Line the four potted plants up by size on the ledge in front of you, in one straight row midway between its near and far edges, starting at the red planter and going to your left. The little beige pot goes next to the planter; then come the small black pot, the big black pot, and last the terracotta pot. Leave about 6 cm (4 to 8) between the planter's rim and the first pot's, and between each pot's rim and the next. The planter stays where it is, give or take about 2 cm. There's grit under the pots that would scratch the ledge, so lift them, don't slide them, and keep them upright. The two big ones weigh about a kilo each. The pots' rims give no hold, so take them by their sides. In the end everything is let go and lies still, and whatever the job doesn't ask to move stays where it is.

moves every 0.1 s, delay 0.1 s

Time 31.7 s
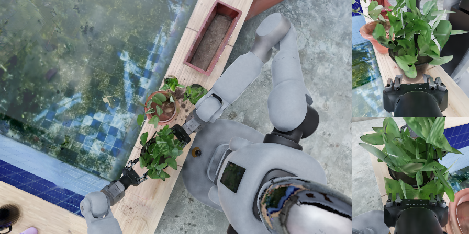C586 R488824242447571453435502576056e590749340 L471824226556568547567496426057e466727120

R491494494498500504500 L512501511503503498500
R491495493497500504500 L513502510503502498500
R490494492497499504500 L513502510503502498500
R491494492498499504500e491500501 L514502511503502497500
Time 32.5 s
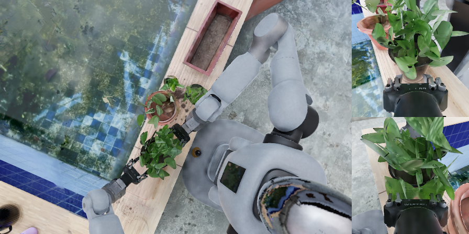C586 R487829243447571453436502577057e588749340 L470830227556569547567496426057e465729122

R492488493498500504500 L515492511503503497500
R493488493498499504500 L515492511503503497500
R493488493498499503500 L515492511504502498500e501506501
R493488493498499503500 L515492511504502498500e502506501
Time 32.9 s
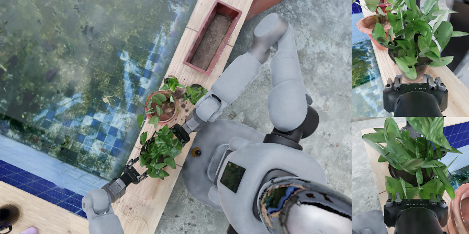C586 R487829243446571454436502577057e588749340 L470830227556569547567496426057e465729122

R493488493498499503500 L515491511504502497500
R492488494498500503500 L514490512503503497500
R492488494498500503500 L514490512503503498500
R492488494498499504500 L514490512504503498500
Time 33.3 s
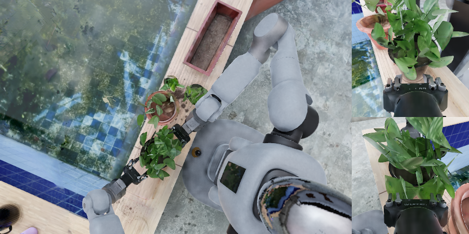C586 R487829243447571453436502577057e588749340 L471831227556569547567496426057e465730122

R492488494498499504500 L514490512504503498500
R492488494498499504500 L514490512504503498500
R492488494498500503500 L514490512504503498500
R492488494498500503500 L514490512504503498500
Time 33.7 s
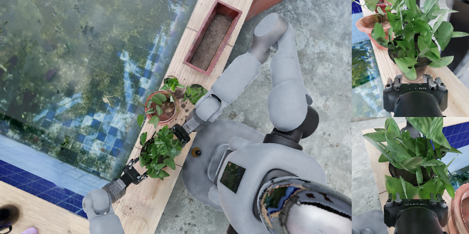C586 R487829243447570453436502576057e588748340 L471831227556569547567496426057e465730122

R500494501499500502500 L503493504503501499500
R508501508500500501500 L493496496502500499500
R511492506 L491488494
R512485504 L488481494
